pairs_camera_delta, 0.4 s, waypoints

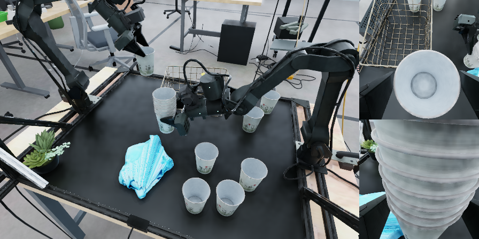R -44 -23 701, -92 11 37, 21 -66 72, 72. L -128 -251 737, 63 60 50, -3 66 -75, 75. Camera 593, 0 -74 -67

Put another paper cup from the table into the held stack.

R: position x=+0 y=+0 z=+0 rotation rx=+0.1 ry=+0.0 rz=+0.0 grip=-2 | L: position x=+23 y=+15 z=-85 rotation rx=+0.1 ry=+9.3 rz=+7.9 grip=-3
